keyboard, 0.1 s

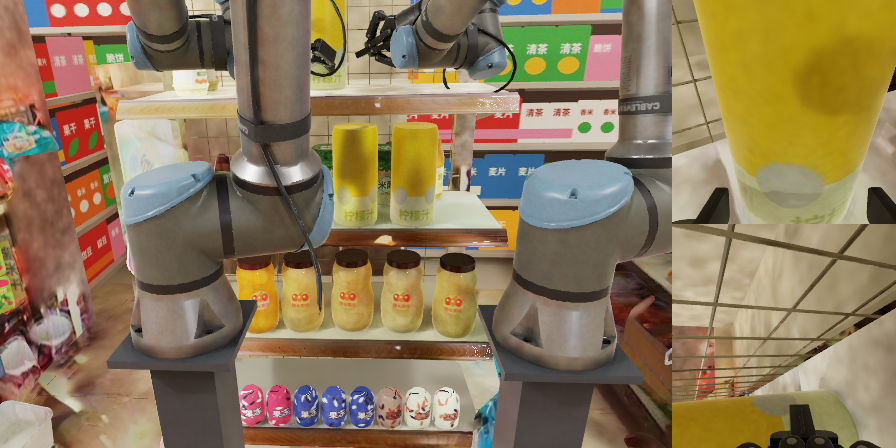R 58 32 1156, -76 39 52, 38 92 -13, 0. L -46 60 1108, 43 48 76, 87 0 -49, 88. Camera 380, -1 36 93, 100 2 0

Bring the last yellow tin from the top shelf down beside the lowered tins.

R> a1 f1 w1 x1 L> d1 w1
